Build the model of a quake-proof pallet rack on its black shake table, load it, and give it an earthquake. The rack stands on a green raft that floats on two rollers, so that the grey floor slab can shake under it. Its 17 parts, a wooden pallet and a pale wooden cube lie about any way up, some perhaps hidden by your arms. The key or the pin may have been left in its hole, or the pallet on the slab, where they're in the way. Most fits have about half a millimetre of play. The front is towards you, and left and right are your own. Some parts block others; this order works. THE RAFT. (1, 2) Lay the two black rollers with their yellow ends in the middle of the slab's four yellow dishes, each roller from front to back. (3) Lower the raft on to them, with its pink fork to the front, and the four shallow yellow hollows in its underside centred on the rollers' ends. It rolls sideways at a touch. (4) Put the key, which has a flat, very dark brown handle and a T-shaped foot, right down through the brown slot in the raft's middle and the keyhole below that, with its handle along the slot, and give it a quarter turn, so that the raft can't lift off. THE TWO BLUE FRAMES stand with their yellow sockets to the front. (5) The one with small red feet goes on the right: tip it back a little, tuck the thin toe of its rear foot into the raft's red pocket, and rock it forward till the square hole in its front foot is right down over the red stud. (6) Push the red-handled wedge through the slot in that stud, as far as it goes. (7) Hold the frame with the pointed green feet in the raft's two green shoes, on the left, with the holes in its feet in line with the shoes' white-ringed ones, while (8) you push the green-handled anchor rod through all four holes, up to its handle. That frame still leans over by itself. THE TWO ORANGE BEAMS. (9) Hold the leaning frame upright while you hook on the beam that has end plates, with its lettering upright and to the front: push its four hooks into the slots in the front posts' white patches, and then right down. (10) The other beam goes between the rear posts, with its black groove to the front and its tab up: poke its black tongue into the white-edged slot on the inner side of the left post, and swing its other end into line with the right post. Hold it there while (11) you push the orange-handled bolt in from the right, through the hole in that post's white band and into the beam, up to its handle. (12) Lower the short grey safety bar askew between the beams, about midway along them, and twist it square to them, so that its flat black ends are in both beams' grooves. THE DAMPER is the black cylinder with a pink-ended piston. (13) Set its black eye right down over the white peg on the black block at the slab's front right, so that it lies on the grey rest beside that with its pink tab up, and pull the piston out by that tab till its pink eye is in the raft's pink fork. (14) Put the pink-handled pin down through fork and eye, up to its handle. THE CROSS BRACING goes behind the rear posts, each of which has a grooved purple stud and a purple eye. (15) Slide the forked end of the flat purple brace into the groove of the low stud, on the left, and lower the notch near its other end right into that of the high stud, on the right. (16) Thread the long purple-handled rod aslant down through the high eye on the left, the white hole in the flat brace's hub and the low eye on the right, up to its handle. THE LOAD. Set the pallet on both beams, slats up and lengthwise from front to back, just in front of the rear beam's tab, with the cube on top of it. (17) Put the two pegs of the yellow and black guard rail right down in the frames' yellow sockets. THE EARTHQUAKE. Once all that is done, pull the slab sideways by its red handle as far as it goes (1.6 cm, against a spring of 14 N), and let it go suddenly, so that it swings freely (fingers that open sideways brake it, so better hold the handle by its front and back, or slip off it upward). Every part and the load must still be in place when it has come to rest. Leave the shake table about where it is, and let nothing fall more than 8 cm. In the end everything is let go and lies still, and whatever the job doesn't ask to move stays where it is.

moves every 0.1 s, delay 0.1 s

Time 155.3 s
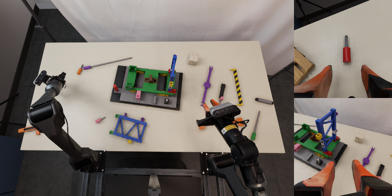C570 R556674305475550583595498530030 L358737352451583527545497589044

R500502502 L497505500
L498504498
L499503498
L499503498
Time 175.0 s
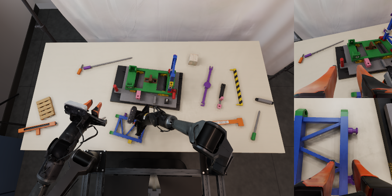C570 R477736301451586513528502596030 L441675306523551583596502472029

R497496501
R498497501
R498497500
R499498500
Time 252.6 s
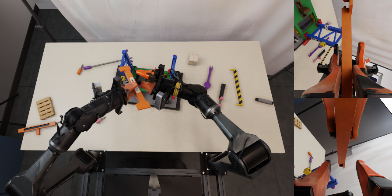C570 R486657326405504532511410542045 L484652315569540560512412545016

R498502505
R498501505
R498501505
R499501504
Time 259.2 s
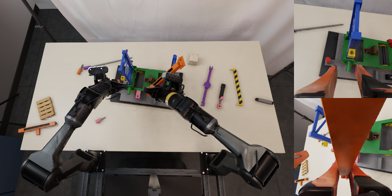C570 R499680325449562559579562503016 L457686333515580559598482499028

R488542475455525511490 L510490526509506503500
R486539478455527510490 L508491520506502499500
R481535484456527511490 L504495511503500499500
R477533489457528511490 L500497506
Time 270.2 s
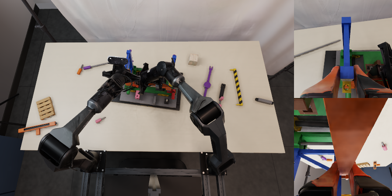C570 R476710345436576509484499401016 L468690351507573568599503487018

R502499505
R502499505
R502499504
R502499504
R502499504
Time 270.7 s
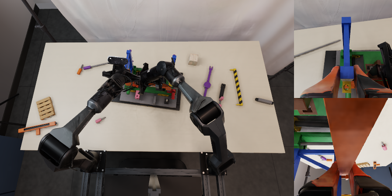C570 R476710345436576509484498401016 L468690351507573568599503487018

R502499504
R502499504
R502499503
R502499503
R501499503
R501499503
R501499503
R501499503
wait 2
R498501496
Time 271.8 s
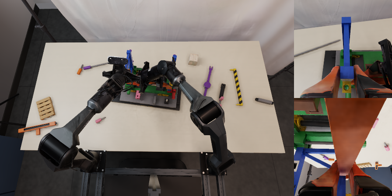C570 R477710347436576511484501401016 L468690351507573568599502488018

R498501496
R498501496
R499501496
R499501496
R499501496
R499501496
R499500498499501500490
R500500500
R501500501
R501499503
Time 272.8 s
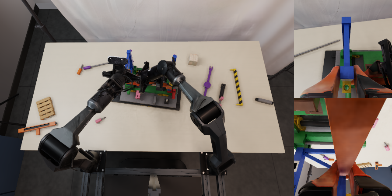C570 R477710347436576511483500401016 L468690351507573568599502488018

R501499504
R501499505
R501499505
R501498505
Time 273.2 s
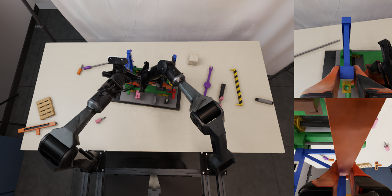C570 R477710347436576510484500401016 L468690351507573568599502488018

R501501505
R499505504501501501490
R499507503
R498509502
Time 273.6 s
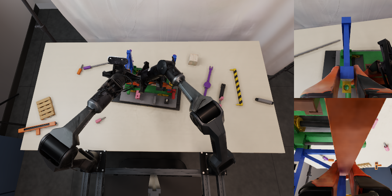C570 R477710347436576510484500401016 L468690351507573568599502487018

R500509503
R502507504
R502505504
R502505504
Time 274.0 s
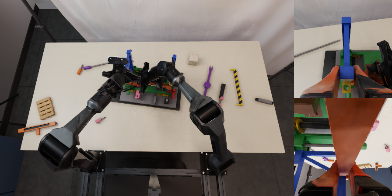C570 R477711347436576511484501401016 L468690351507573568599502487018

R502505504
R502505504
R502505504
R502505504
R502505503
R502505503
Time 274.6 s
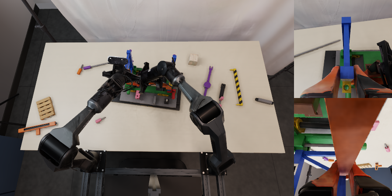C570 R477711347436576511484500401016 L468690351507573568599502487018

R502504503
R502504503
R502505503
R500501501500500499490
R499497498500500500490
R499497498500500500514 L500500500500499500514
R499498499500500500514 L500500500500499500514
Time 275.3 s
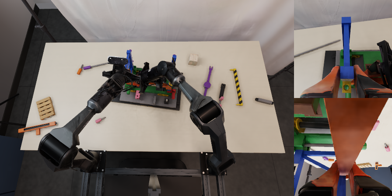C570 R477711347435575511484500401017 L468690351507573568599502487018

R499498499500500500511 L500500500500499500511
R498498495
R498499493 L503499500
R498499493 L503499500
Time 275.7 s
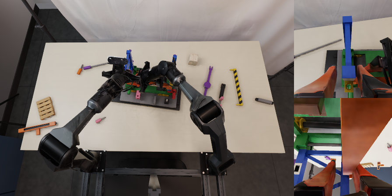C570 R477711348435575513482501402028 L467690351505573568599504488030

R498498493 L502499500
R497498494
R498498494
R498498495
R498498496
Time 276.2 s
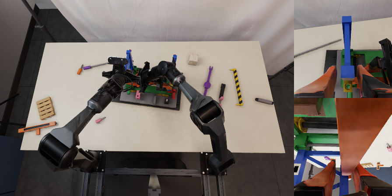C570 R477711348435575512483501402028 L467690350506573568599503488030

R499498498
R500498499
hold
hold
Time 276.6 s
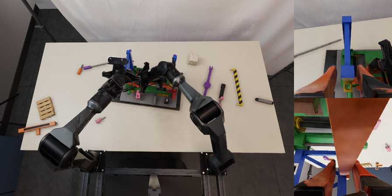C570 R477711347435575512484501401028 L467690350506573568599503488030

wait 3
R509493501 L500493493
R517487502501500499500 L500487486500501499500
R517485509504498499500 L498478478
R513488515506497499500 L496472473500500499500
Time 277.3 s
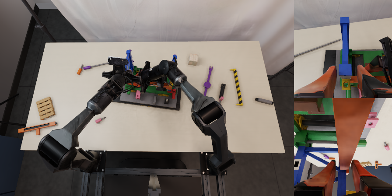C570 R479708347435575512484502401028 L468688349507573568599503487030

R505486525514491499500 L485476478498499501500
R500482535522486499500 L476481485497498504500
R501477536531479496500 L461495497492497509515
R503475531536474492500 L450507506487496513515
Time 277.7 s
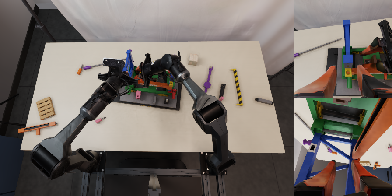C570 R480701354434573517494518402028 L464681343505574568599504487033

R507469515539470488500 L442518514482497513507
R511464502540469485500 L440528518479499513500
R518462491539470482500 L442536520477501510500
R523458484538472481500 L444540521477502507500
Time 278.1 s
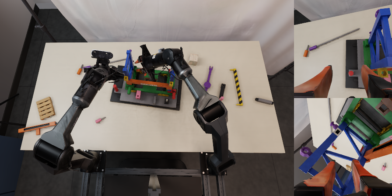C570 R483690359436572526528554421028 L446685349493584554598516489044

R528462479535475480500 L446544521479503503500
R532466477533478479500 L448546521480503500500
R537471475530480479500 L449548522483503498500
R541473474529482480500 L450548522485504496500
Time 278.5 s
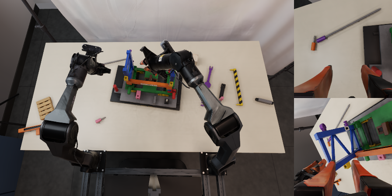C570 R492676350442573536559568457028 L428699357489593535597517484044

R546477472527483480500 L449549521487504495500
R549480472527485480500 L449549521489504494500
R551484472526487481500 L448548522493505494500
R553488472525488481500 L447547523497505494500
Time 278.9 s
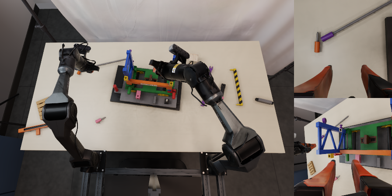C570 R505668340449574544577562485028 L412713365494597523597511479044

R553493471524489481500 L450542521500505495500
R554496471523490481500 L453537520502505496500
R554501471523492481500 L460529517503505497500
R554504471523493481500 L466523515504504498500
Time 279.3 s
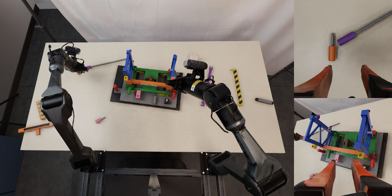C570 R525665326459570558589543511028 L393730372500598521596505474044

R553508472523494481500 L478517509502504499500
R552511473523495481500 L487514505500503500500
R546513477522496482500 L495508502
R541513480520497484500 L499503500
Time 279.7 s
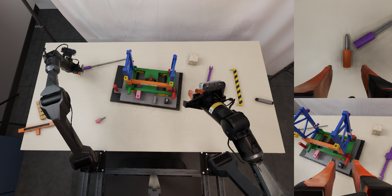C570 R543669314468563571595521525028 L385736376501597523595506471044

R533512485517498486500 L499500498
R527510488515498487500 L499500498
R517509491511499491500 L500500498
R511509493507499495500 L500500498
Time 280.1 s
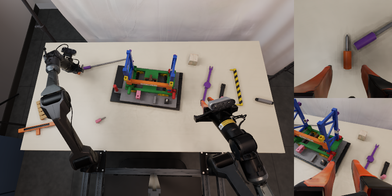C570 R554673307475554580596502528028 L385737376501597523595506470044

R505505498504500498500 L499500497
R501502501503499499500 L499500497
R499499503
R498498504
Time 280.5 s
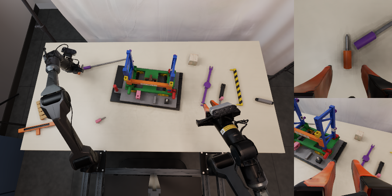C570 R556675305477553582596498528028 L385737376501597523595506470044

R498498504
R498498504
R499499503
hold
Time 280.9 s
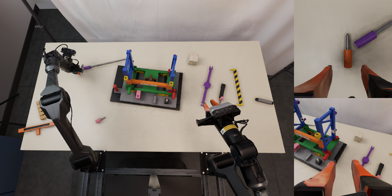C570 R556675305476551583596498529028 L385737376502597522595505470044

hold
hold
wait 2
L503509501
L505518501499500502500
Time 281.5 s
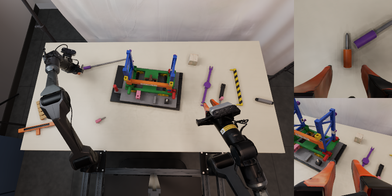C570 R556675306476550583596498529028 L385737375502598522595505470044

L505524506
L505526510
L502523511502500501500
L498517512503499501500
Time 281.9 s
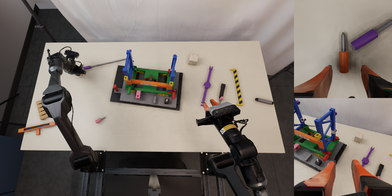C570 R556675306476551583596497529028 L387743375502598520595505469044

L497508511504499501500
L498503508503499501500
L498501506
L498501505
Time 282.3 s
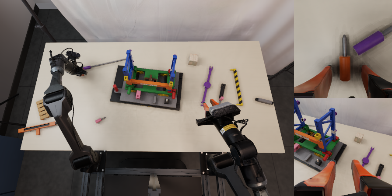C570 R556675306476551583596497529028 L387746377501598522595505470044

L498501505502500501460
L498501505502500501460
L499501504501500500470
L499501503500500500484
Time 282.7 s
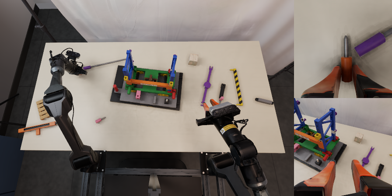C570 R556675306476551583596497529028 L386746378501597523595506470016

L500501501500500500485
L501501499500500500485
hold
hold
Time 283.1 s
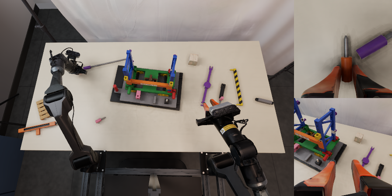C570 R556675306476551583596497529028 L386746379500597524595507470016

hold
hold
hold
hold
hold
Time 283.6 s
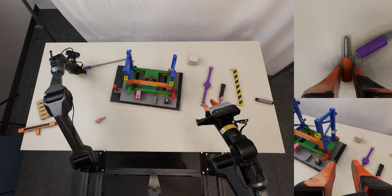C570 R556675306476551583596497529028 L386746379500597524595507471016

L500489497
L499477496498501501490
L503467497
L505457501500500501490
L520452503503498501490
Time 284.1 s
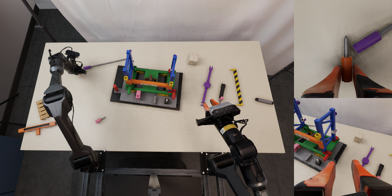C570 R556675306476551583596497529028 L387743377501598520595505470016

L533452503504496500490
L548448500504494499490
L556446497504493498490
L558445491503492498490
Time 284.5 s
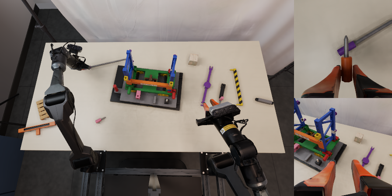C570 R556675306476551583596497529028 L398729377501597523596505474016

L558446487503491498490
L556449479503490498490
L555452474503489498490
L553457467502487498490
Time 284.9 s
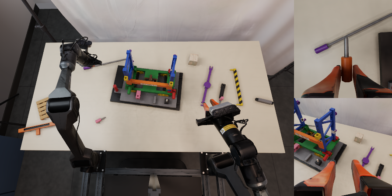C570 R556675306476551583596497529028 L419713372502597526599503483016

L551461463502486497490
L547468457501485497490
L545473453501484497490
L541481449500482498490
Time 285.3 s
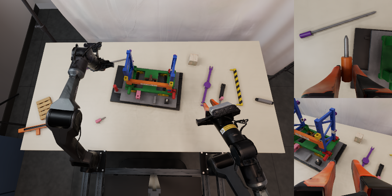C570 R556675306476551583596497529028 L437702359501596526600499498016

L538488448500480498490
L534498449500479498490
L531506451500478498490
L529516455500476499490
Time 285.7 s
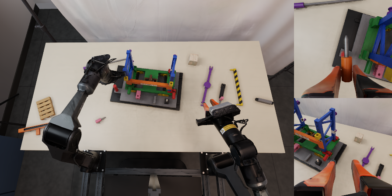C570 R556675306476551583596497529028 L450701340498597523598498518016

L528523459500475500490
L528533464500475501490
L529541467500476502490
L531545473501478503490
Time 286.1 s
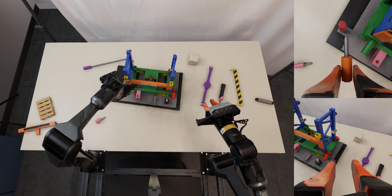C570 R556675306476551583596497529028 L460711325490598518590501544016

L533549476501479503490
L531547481502482503490
L530544485503485502490
L525538490503489501490
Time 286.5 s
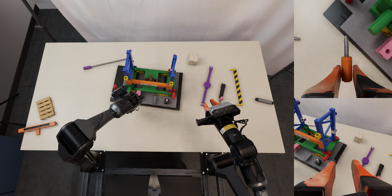C570 R556675306476551583596497529028 L470727315482597514578505562016

L521533493503491501490
L516524497502494499490
L513517500502495499490
L509508503502498499490
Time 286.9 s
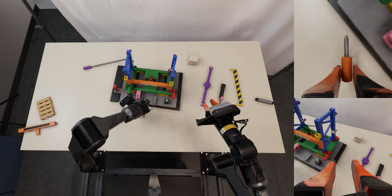C570 R556675306476551583596497529028 L476737312481597514572504569016

L506503504
L504500505
L504499505
L504499505
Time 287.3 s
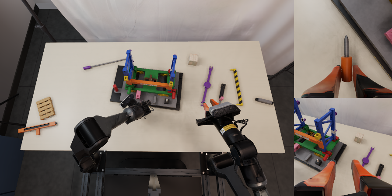C570 R556675306476551583596497529028 L478740312481597514570503571016

L503499505
L503499504
L502499503
L501499502
hold
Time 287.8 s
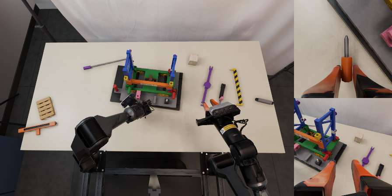C570 R556675306476551583596497529028 L478740313482597515571502571016

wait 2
L500504500
L500509500
L500513500
L500515499
L498514498
